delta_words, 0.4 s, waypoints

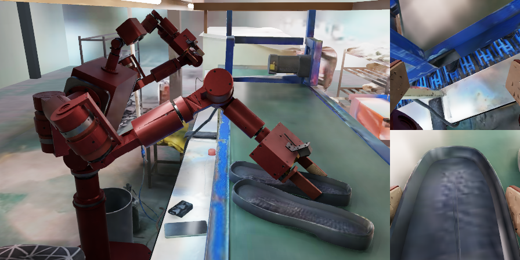R 255 337 598, 72 57 -39, -47 0 -88, 74. L 16 209 1624, 71 70 -8, -42 34 -84, 74. Camera 768, 0 34 94, 100 0 0

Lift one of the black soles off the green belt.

R left 2 away 1 tipaway 0 close 42 L right 0
